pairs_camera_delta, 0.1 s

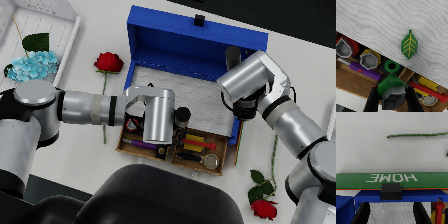R 233 -22 948, 25 25 94, -22 96 -19, 63. L -16 56 962, 0 19 98, 95 -29 5, 39. Camera 1071, 0 -19 -98

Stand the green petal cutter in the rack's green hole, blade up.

R: position x=+0 y=+0 z=+0 rotation rx=+0.0 ry=+0.0 rz=-0.1 grip=+1 | L: position x=+0 y=+3 z=+9 rotation rx=-0.2 ry=-0.2 rz=-0.1 grip=-39
